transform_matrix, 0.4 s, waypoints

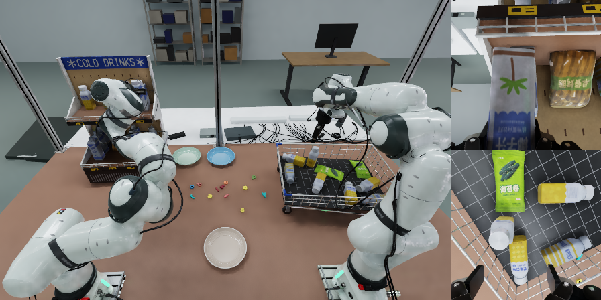R 596 -513 314, 0 10 -99, -80 59 6, 80. L 692 411 561, 91 0 -42, 2 100 4, 51. Camera -361 8 996, 79 -3 -61, -4 -100 0
right matrix: -0.594 -0.804 0.002 0.596 -0.800 0.591 0.100 -0.513 -0.081 0.058 -0.995 0.314; gripper: 0.080
left matrix: -0.416 0.015 0.909 0.692 0.038 0.999 0.001 0.411 -0.909 0.035 -0.416 0.561; gripper: 0.051

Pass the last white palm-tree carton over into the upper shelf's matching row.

right matrix: -0.634 -0.773 -0.004 0.611 -0.773 0.634 0.000 -0.545 0.002 0.004 -1.000 0.269
left matrix: -0.400 -0.019 0.916 0.717 0.007 1.000 0.024 0.427 -0.917 0.016 -0.400 0.571; gripper: 0.012
